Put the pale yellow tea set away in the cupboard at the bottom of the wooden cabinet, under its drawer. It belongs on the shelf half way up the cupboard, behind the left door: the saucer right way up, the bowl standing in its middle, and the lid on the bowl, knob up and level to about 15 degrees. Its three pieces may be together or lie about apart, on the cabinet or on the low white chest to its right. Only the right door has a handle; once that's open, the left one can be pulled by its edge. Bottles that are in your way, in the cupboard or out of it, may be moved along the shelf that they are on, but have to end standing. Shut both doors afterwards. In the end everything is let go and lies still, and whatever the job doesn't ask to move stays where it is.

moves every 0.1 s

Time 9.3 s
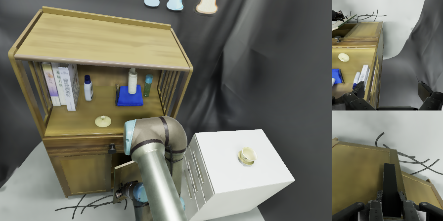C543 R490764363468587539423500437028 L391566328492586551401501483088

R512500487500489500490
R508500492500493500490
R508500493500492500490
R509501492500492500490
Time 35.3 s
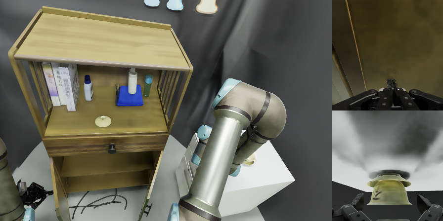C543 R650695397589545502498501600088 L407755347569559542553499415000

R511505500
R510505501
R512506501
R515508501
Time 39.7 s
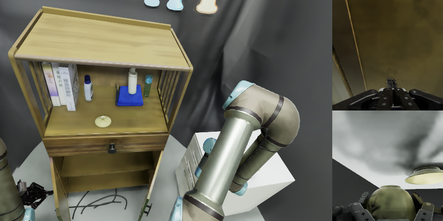C543 R653694375589545502498500600073 L407755347569559542553499415000

R489529474
R492520481
R498506494
hold
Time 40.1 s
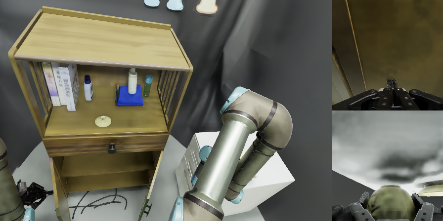C543 R650700370589545502498500600073 L407755347569559542553499415000

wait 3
R500501500
R500502500
R500503500
R499504499
R499504499
R500503500
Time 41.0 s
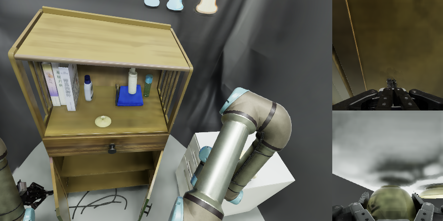C543 R650701370589545502498500600073 L407755347569559542553499415000

R500502500
R500502500
R500503499
R500504500
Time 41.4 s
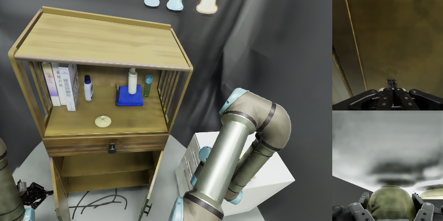C543 R650702370589545502498500600073 L407755347569559542553499415000

R500504500
R500504500
R500503500
R500503500
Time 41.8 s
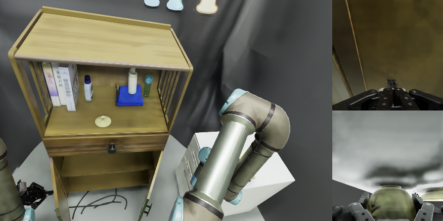C543 R650703370589545502498500600073 L407755347569559542553499415000

R500503500
R500504499
R500500500
hold
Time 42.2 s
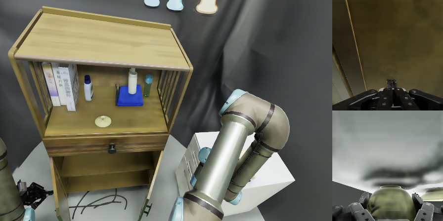C543 R650703370589545502498500600073 L407755347569559542553499415000

R500499500
hold
hold
R500500500500500500515
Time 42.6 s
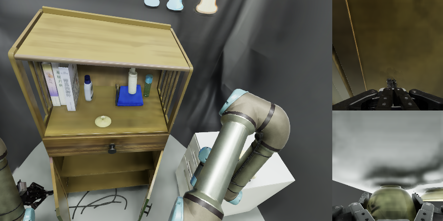C543 R650703370589545502498500600073 L407755347569559542553499415000

R500500500500500500515
R500500500500500500515
R500500500500500500512
hold
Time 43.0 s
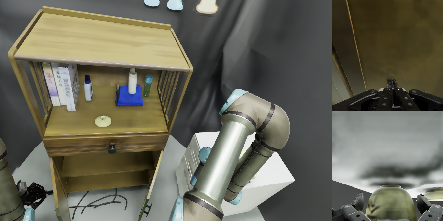C543 R650703370589545502498500600088 L407755347569559542553499415000

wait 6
R493495499
R485490499
R477485498
R475484499
